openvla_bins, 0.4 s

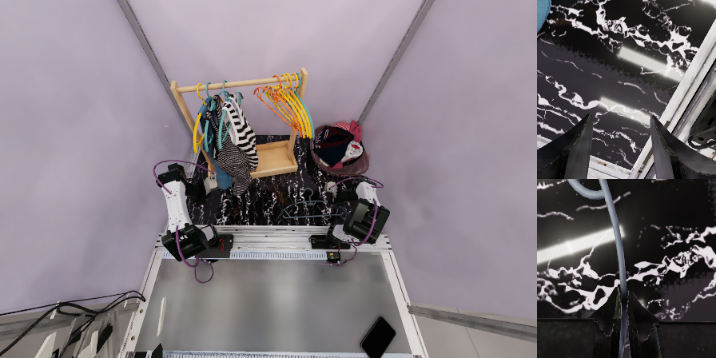R 344 126 953, -60 22 77, 29 -83 47, 5. L -314 96 847, 43 25 87, 37 82 -42, 45. Camera 952, -1 -52 -86

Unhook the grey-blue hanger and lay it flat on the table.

128 135 139 128 127 130 0 128 128 128 128 128 128 133
